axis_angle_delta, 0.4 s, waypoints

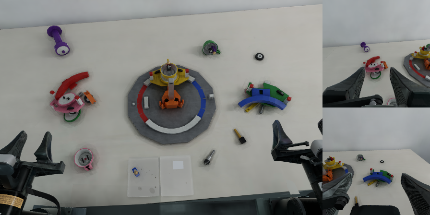R 181 -305 187, 97 -1 -22, -2 -100 -3, 100. L 181 299 201, 97 -4 -25, -6 -100 -6, 53. Camera 2 0 695, 43 2 -90, -4 -100 -4

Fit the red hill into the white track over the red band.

left position: 2.1 0.7 1.3; rotation: -0.79 0.45 0.42 31.7; gripper: 3.1
